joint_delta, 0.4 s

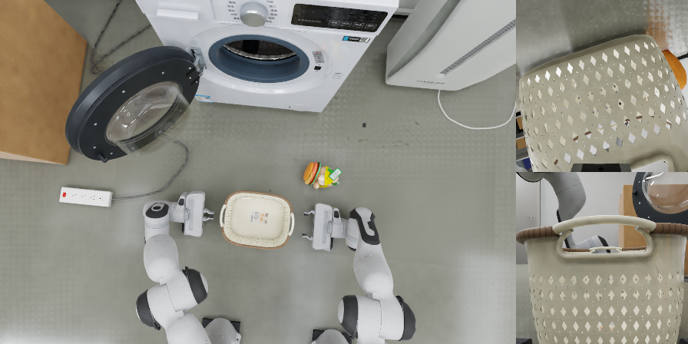R joints 3 49 -8 -112 90 83 -116, 524 -82 75, 0 100 0, 100 0 0, 78. L joints 20 56 13 -95 -70 68 40, 525 336 92, 0 -100 0, 95 0 32, 0. Camera 595 139 1452, 10 1 -99, 10 -100 0

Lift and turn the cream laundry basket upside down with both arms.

L501525502517498495503500
